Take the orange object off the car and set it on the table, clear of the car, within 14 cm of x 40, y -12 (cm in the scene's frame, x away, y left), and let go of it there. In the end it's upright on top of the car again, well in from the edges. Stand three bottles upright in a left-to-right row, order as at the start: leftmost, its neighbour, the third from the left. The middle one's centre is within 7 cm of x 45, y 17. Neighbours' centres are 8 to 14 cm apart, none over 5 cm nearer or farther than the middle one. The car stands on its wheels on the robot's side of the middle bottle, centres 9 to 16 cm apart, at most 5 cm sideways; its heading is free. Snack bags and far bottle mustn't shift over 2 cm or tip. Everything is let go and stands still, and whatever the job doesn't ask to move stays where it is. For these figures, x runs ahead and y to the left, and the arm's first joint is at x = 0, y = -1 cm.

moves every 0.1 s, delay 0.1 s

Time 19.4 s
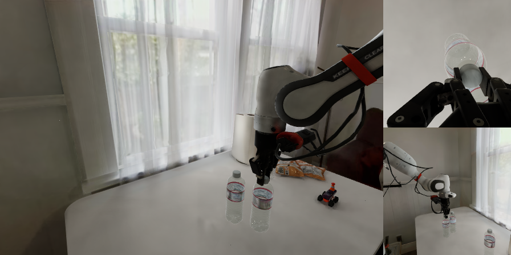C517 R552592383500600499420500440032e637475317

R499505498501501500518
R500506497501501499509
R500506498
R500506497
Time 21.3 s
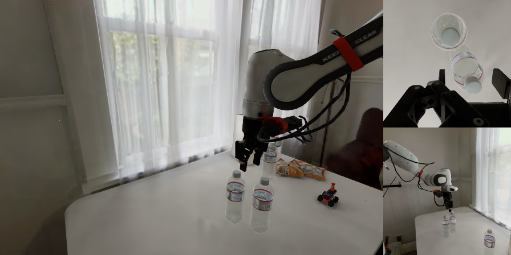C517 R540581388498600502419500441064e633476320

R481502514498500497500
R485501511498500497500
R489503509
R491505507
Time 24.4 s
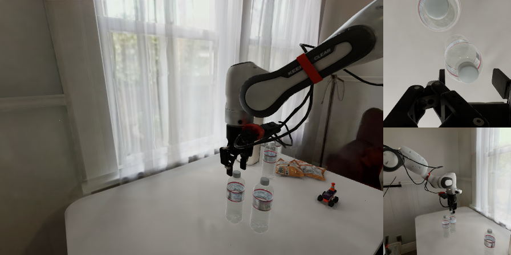C517 R532591393502600499419501441060e623481330

R501507501502500502460
R501502501502500502460
R502501501502500502460
R502502500502500502468
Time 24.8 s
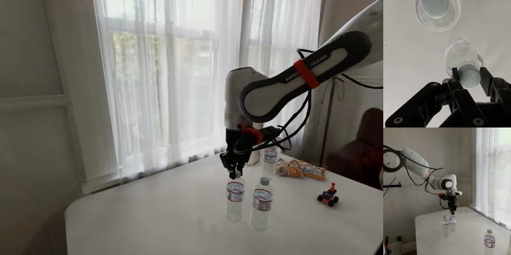C517 R532593393502600499419501441030e623482331

R502502500502500502473
R502502500502500502473
R501502500502500502473
R501502500
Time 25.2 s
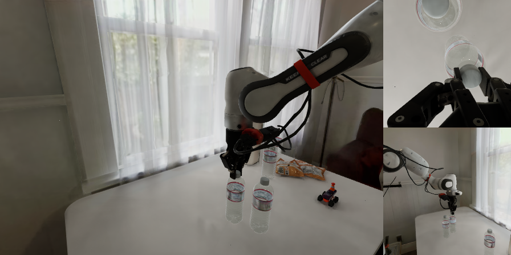C517 R532593394502600499419501441027e623482331

R502502500
R502502500
R502502500
R502492499
R502482499
R502472499
R502462500
R503464499
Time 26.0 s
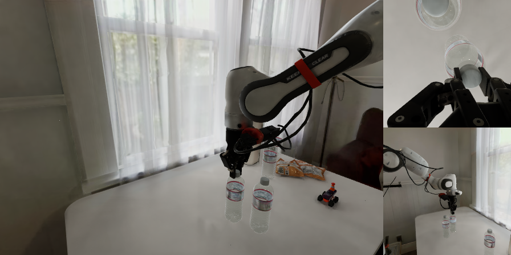C517 R532591394501600500419501441027e623481330

R503470499
R502477498
R501483498
R501486498
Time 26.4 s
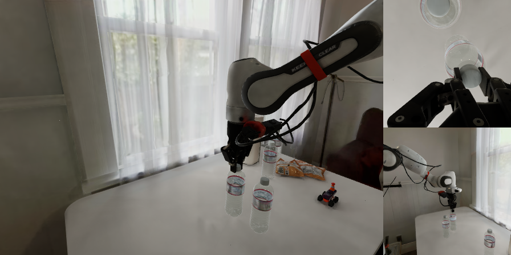C517 R533587394501600501419502441027e625480328

R501486498
R501486499
R501486499
R499487484
R497489470
R495491456
R495492447
R497492446
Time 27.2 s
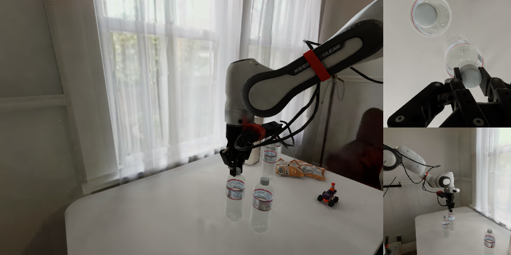C517 R531588385502600500420502440027e625480326

R499491459
R500493467500501503490
R500495473500501503490
R500497476500501504490
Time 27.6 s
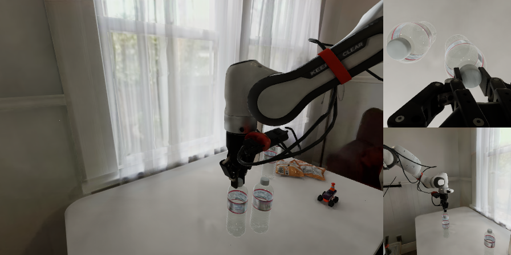C517 R530589375503600501420503440027e626478323

R499497477499501504490
R498495479499501503490
R499492485499501503490
R498492490500501503490
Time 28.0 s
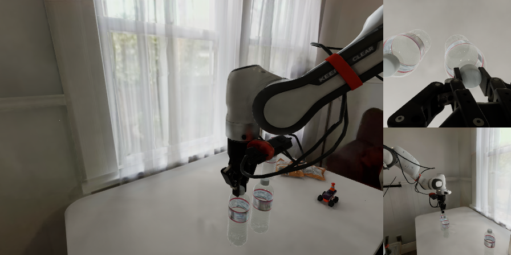C517 R530592369504600501420503440027e627478321

R499493493500501504490
R499495495500501504490
R499498495500501503490
R499501494499501503490
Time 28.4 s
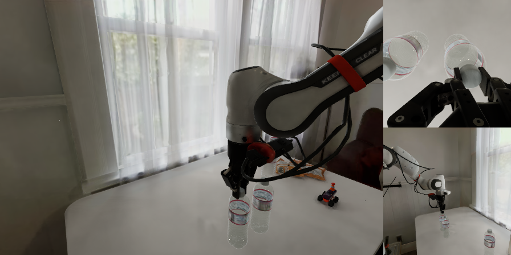C517 R530593368503600501420503440027e627478321

R499502494
R499502494
R499502494
R499502494
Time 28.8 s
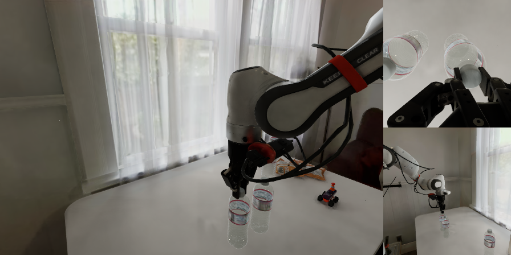C517 R529593368502600501420503440027e627478320

R499502494
R500502494
R500502495
R499502495
